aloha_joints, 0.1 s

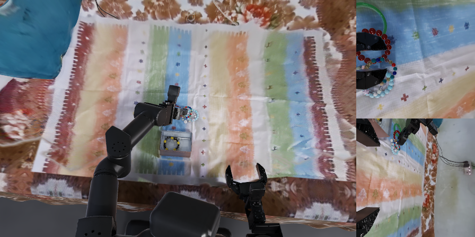R joints 45 -11 -6 -148 -10 25 3, 372 -227 198, 94 14 -30, 16 -99 3, 82. L joints -73 9 -94 -36 104 32 11, 653 42 27, 48 -28 -83, -24 -95 18, 6. Camera 54 33 1357, 38 1 -92, 8 -100 2
[-1.266, 0.155, -1.633, -0.625, 1.815, 0.557, 0.200, 0.07, 0.782, -0.185, -0.109, -2.580, -0.171, 0.433, 0.060, 1.00]

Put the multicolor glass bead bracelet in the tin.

[-1.267, 0.181, -1.628, -0.665, 1.819, 0.557, 0.216, 0.00, 0.782, -0.185, -0.109, -2.580, -0.171, 0.433, 0.060, 1.00]
